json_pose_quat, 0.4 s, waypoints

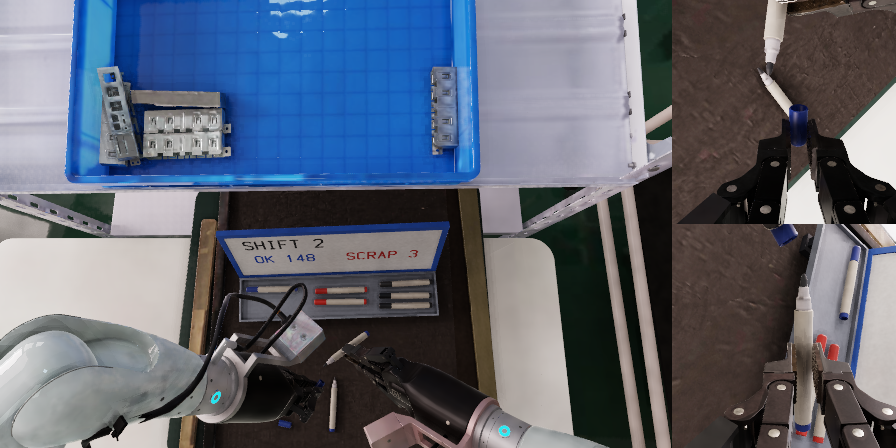R 397 31 147, 29 72 -64, 71 28 64, 10. L 341 86 170, -12 -37 -92, -55 -75 37, 10. Camera 452 25 871, 22 6 -97, 5 -100 -5
{"right": {"position": [0.397, 0.031, 0.147], "rotation": [0.044, -0.423, -0.800, -0.424], "gripper": 0.010}, "left": {"position": [0.341, 0.086, 0.170], "rotation": [0.196, 0.936, -0.294, -0.001], "gripper": 0.010}}

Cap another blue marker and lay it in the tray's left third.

{"right": {"position": [0.395, 0.033, 0.159], "rotation": [-0.032, -0.304, -0.830, -0.467], "gripper": 0.000}, "left": {"gripper": 0.000}}
